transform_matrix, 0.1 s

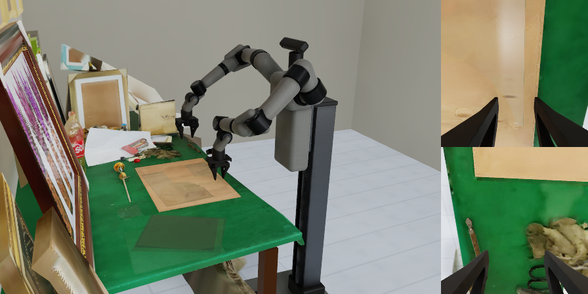R 354 -396 111, 1 -1 -100, 99 10 1, 52. L 300 -70 17, -2 -1 -100, -100 -3 2, 34. Camera 901 1644 821, -31 -89 -34, -94 33 0
right matrix: -0.103 0.995 0.011 0.354 0.995 0.103 -0.007 -0.396 -0.008 0.010 -1.000 0.111; gripper: 0.052
left matrix: 0.035 -0.999 -0.022 0.300 -0.999 -0.034 -0.012 -0.070 0.011 0.023 -1.000 0.017; gripper: 0.034

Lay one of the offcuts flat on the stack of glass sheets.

right matrix: -0.103 0.995 0.005 0.353 0.995 0.103 -0.004 -0.395 -0.004 0.004 -1.000 0.110; gripper: 0.054
left matrix: 0.037 -0.999 -0.038 0.297 -0.999 -0.037 -0.005 -0.066 0.004 0.038 -0.999 0.014
